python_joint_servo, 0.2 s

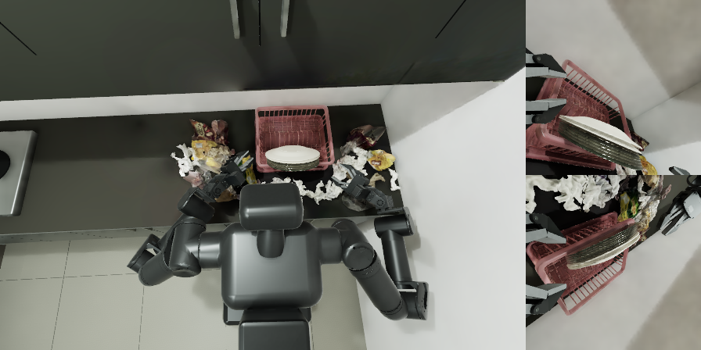R joints 54 -32 -35 -130 -6 -13 43, 303 -302 208, 71 60 -37, 69 -48 54, 55. L joints 19 42 -20 -143 -10 24 -13, 379 74 217, 74 -63 -24, -63 -53 -56, 30. Camera -28 18 1238, 30 -1 -95, -3 -100 0
right.servo_j([0.935, -0.555, -0.611, -2.273, -0.102, -0.221, 0.757])
right.gripper.move(0.055)
left.servo_j([0.335, 0.726, -0.346, -2.491, -0.177, 0.422, -0.222])
left.gripper.move(0.030)

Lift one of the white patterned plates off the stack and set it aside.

right.servo_j([0.792, -0.672, -0.504, -2.104, -0.023, -0.428, 0.762])
right.gripper.move(0.044)
left.servo_j([0.245, 0.796, -0.492, -2.494, -0.310, 0.385, -0.309])
left.gripper.move(0.013)
